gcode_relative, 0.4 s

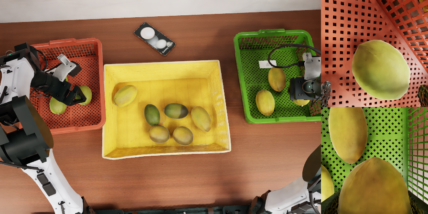R 370 -430 103, 33 -8 -94, -5 -100 6, 59. L 414 315 56, 6 -43 -90, -59 -74 32, 86. Camera 41 24 898, 35 0 -94, -4 -100 -1

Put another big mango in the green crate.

T1 G91 G1 X-1.1 Y-3.9 Z-37.1 A0.0 B0.1 C0.0 S54.7
T2 G91 G1 X-9.4 Y11.4 Z31.3 A0.6 B2.8 C5.4 S86.2
